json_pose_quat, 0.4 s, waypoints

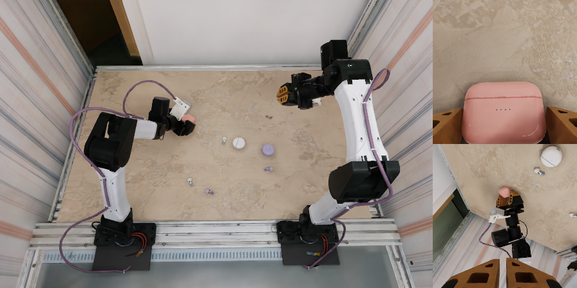R 341 -198 302, 31 61 -73, -91 -4 -42, 3. L 456 124 14, 57 -49 -67, -65 -76 0, 60. Camera -174 0 939, 49 0 -87, -1 -100 0
{"right": {"position": [0.341, -0.198, 0.302], "rotation": [0.361, -0.717, 0.591, 0.082], "gripper": 0.003}, "left": {"position": [0.456, 0.124, 0.014], "rotation": [0.142, 0.855, -0.319, 0.383], "gripper": 0.060}}

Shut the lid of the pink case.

{"right": {"gripper": 0.002}, "left": {"position": [0.456, 0.123, 0.014], "rotation": [0.143, 0.855, -0.319, 0.383], "gripper": 0.085}}
